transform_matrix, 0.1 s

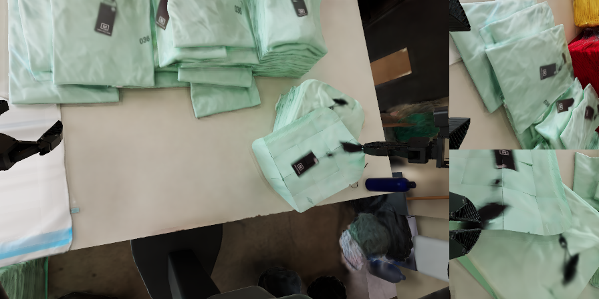R 386 -527 235, 17 40 -90, 47 -84 -28, 9. L 479 445 149, 76 -32 -56, -37 -93 2, 105. Camera 299 201 758, 14 -34 -93, -5 -94 34
right matrix: 0.866 0.471 0.170 0.386 0.375 -0.835 0.402 -0.527 0.331 -0.285 -0.900 0.235; gripper: 0.009
left matrix: 0.531 -0.372 0.761 0.479 -0.192 -0.928 -0.320 0.445 0.825 0.024 -0.564 0.149; gripper: 0.105

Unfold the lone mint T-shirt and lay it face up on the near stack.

right matrix: 0.836 0.506 0.213 0.400 0.428 -0.844 0.324 -0.560 0.343 -0.180 -0.922 0.229; gripper: 0.000
